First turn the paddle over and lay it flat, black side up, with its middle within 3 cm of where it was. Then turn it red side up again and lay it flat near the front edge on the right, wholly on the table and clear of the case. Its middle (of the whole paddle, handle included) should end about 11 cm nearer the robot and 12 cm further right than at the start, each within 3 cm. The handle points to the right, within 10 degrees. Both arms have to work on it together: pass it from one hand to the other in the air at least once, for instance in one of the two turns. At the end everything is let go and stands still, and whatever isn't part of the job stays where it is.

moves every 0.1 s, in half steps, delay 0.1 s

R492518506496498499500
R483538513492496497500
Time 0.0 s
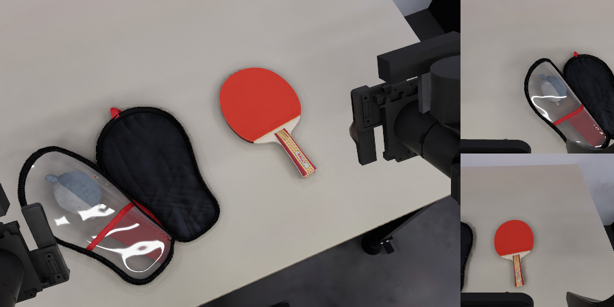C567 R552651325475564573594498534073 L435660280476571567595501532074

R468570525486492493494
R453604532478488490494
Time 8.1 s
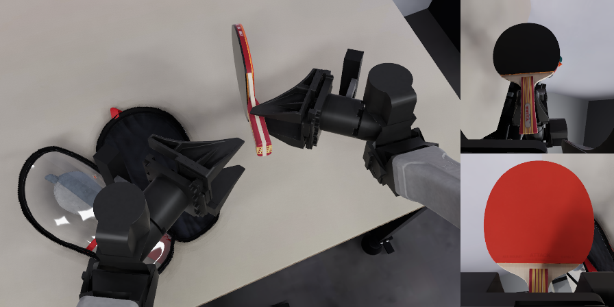C567 R509664333407515532507596473025 L506656315556516581496402522063

R501472498511496506490 L504516506
R501476498511498504490 L505514504
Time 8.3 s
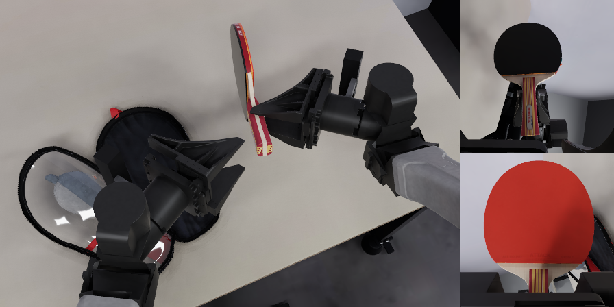C567 R508663333406514532506596474025 L506657315556517581496403523063

R501480498509498503490 L504508501
R502486501508500503490
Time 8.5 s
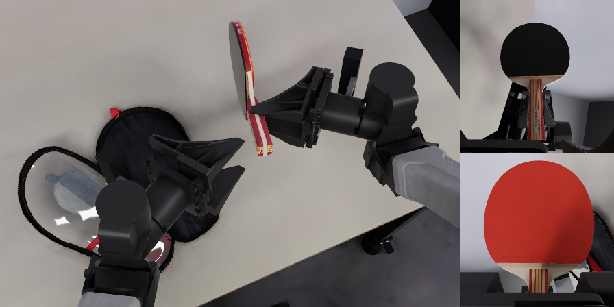C567 R508662333406513531505597476025 L506659315556518581496403524063

R502488501
R502492501
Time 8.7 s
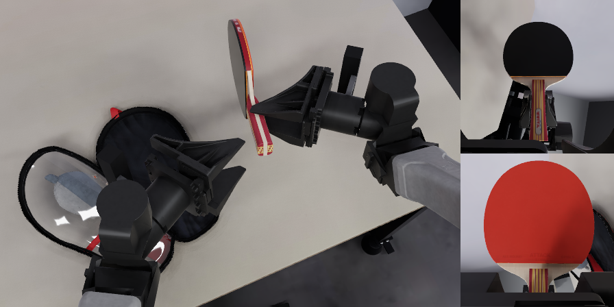C567 R508662333406511531504597478025 L506658315556517581496403524063

R502494501
R502496501
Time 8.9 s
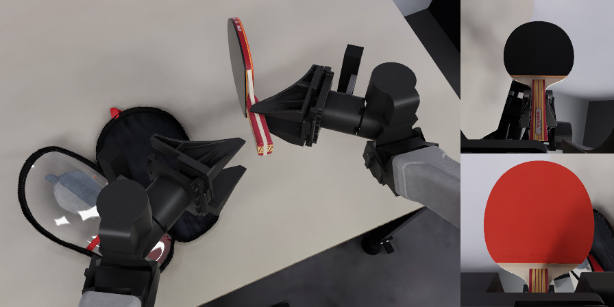C567 R508661333406511531504597478025 L506658315557517581496403524063

R502496501
R502496501
R502496501
R502496501
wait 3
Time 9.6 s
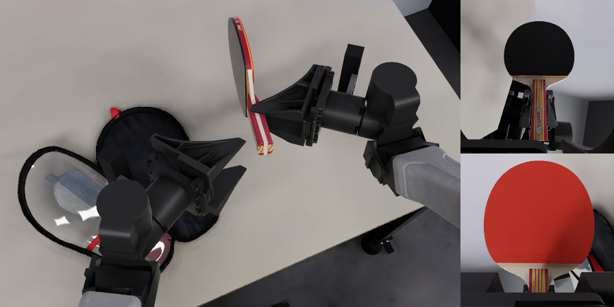C567 R508661333406511531504598478025 L506658315557517581496403524063

hold
hold
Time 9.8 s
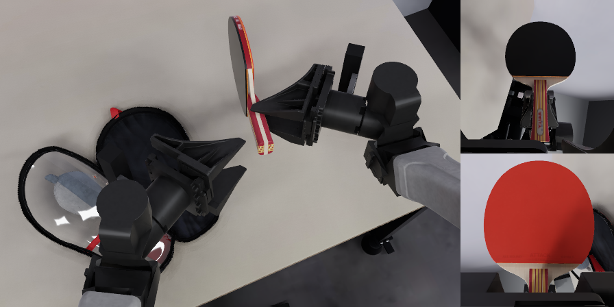C567 R508661333406511531504598479025 L506658315557517581496403524063

hold
L507500509
L517500519
L527502531502498501500
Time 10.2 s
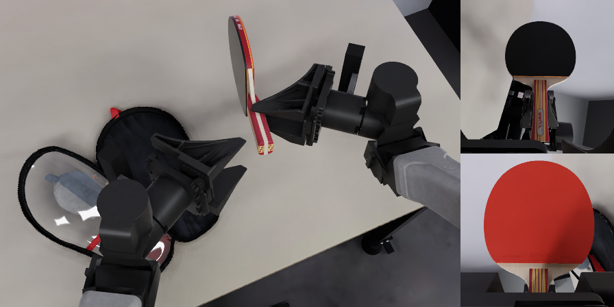C567 R508661333406511531504598479025 L508658316558517580496403523063

L530506540
L527510543500494500500
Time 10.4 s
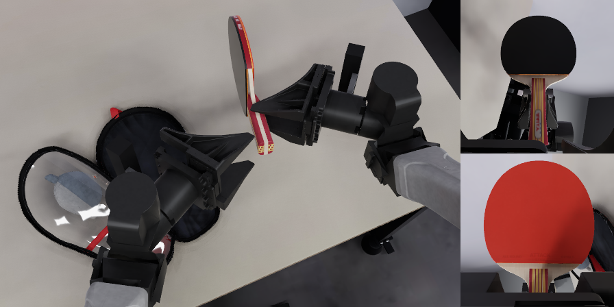C567 R508661333406511531504598479025 L512658319559516579497403523063

L521510548500492500500
L511506540500490500500
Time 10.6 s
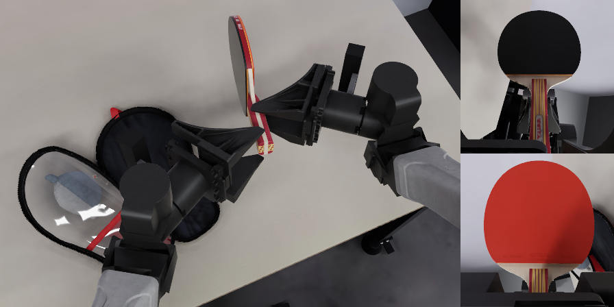C567 R508661333406511532504598479025 L514659321559517579497403523063

L505504534500492500500
L499502521500492500500
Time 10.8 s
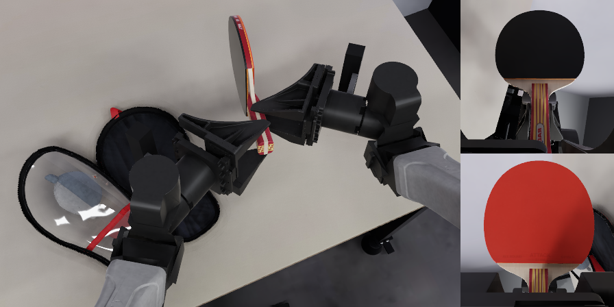C567 R508661333406511532504598479025 L515659324558516580497403523063

L495502515500494500500
L494504511498494499460
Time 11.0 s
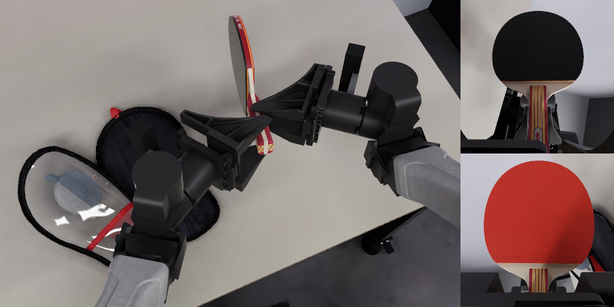C567 R508661333406511532504598478025 L515659324558516580496403522063

L495504509498494499460
L495504509498494499460
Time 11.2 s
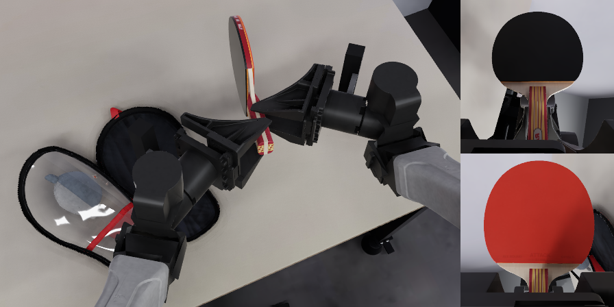C567 R508661333406511532504598478025 L515659325558516580496403522029

L495504507497494501471
L494502506499494502475
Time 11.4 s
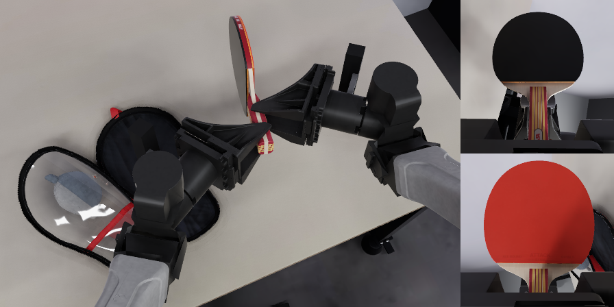C567 R509661333406511532504598478025 L516659325558516580496403523026

L494502506499494502475
L494502506500496500475
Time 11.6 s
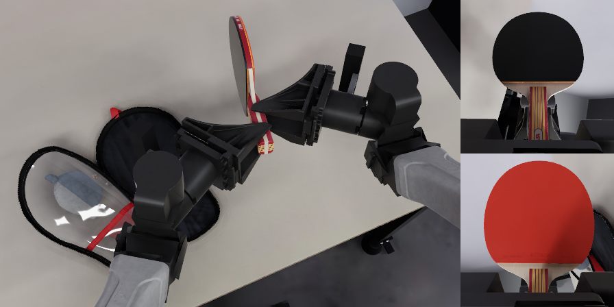C567 R509661333406511532504598478025 L516659325558516580496403523026

L494502506
L494502506
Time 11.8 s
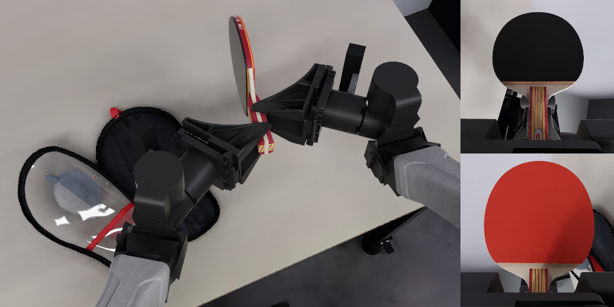C567 R509661333406511532504598478025 L516660325557516580496403523026

L494502504
L496502505
L496502505
L497502503
hold
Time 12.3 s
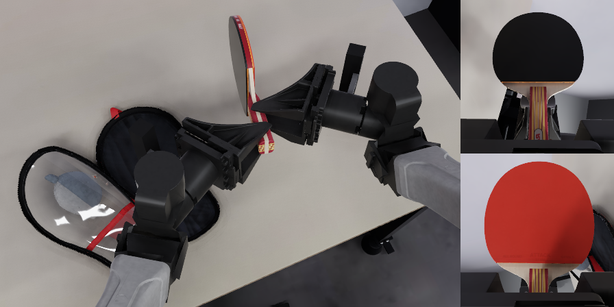C567 R509661333406511532504598478025 L516660325557516580496403523026

hold
R499500497500498500530
R499500497500498500530
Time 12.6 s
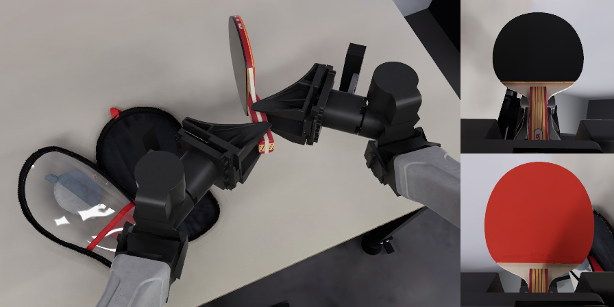C567 R509661333406511532504598478025 L516660325557516580496403523026

R499500497498498499529
R499502497498498499509 L505494493
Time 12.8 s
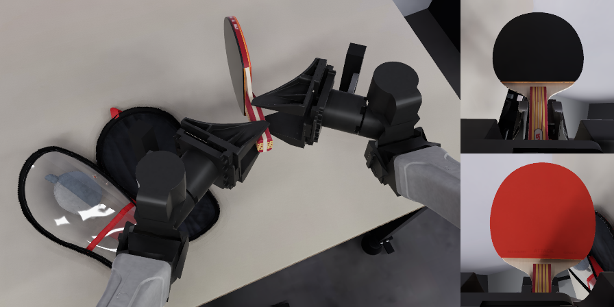C567 R509661333406511532504598479057 L515663327553519582496403525026

L508480488504508499490
L508476488507508498490
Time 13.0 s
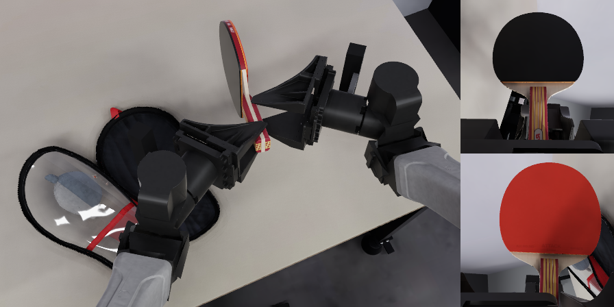C567 R509661333406511532504598479056 L514663327553520583496403525026

L508476488505508498490
R521500495 L508478488505506498490
